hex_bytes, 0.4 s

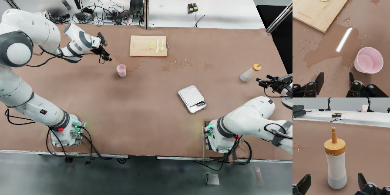R 863 895 572, -27 48 83, 95 -1 32, 85. L -270 887 734, 46 87 15, 46 -9 -88, 47. Camera 1026, 1 91 41, 100 -2 0

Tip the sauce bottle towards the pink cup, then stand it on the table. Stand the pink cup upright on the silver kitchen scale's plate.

8017FBAD28008008000008909AC9D080080080071E
